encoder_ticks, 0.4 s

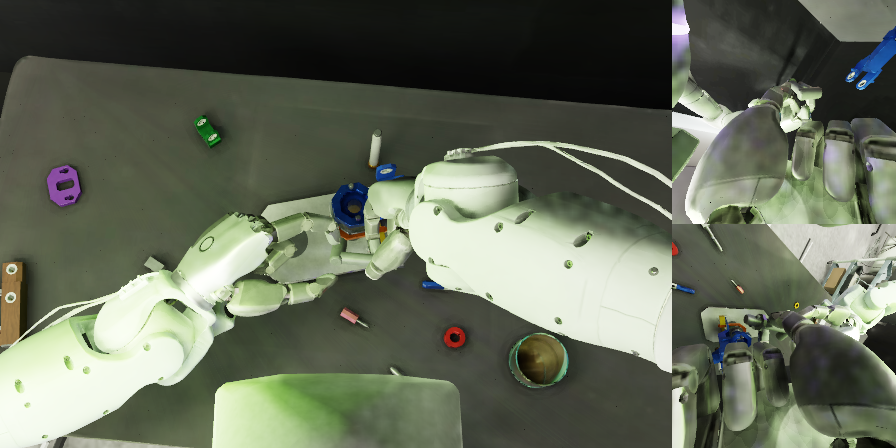R joints 153 -19 -57 114 -3 12 -21, 360 -42 281, -41 21 -89, -87 18 45, 11, tips -46 -82 194, -45 -99 194, -29 -73 101, -9 -77 96, 10 -85 87. L joints 60 -65 8 122 -76 -26 6, 361 9 287, 3 -93 -37, 95 -8 29, 32, tips -46 76 196, -45 117 195, -23 80 98, -2 81 92, 15 86 84. Camera 175 2 1053, 28 0 -96, 0 -100 0
3788,1831,1397,3342,2011,2186,1809,11,-46,-82,194,-45,-99,194,-29,-73,101,-9,-77,96,10,-85,87,2731,1309,2140,3435,1188,1751,2120,32,-46,76,196,-45,117,195,-23,80,98,-2,81,92,15,86,84

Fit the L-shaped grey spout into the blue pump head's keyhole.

3788,1831,1397,3342,2011,2186,1808,0,-46,-82,194,-45,-99,194,-29,-73,101,-9,-77,96,10,-85,87,2733,1329,2142,3425,1188,1760,2110,31,-46,75,196,-45,116,195,-23,80,98,-2,81,92,15,86,84
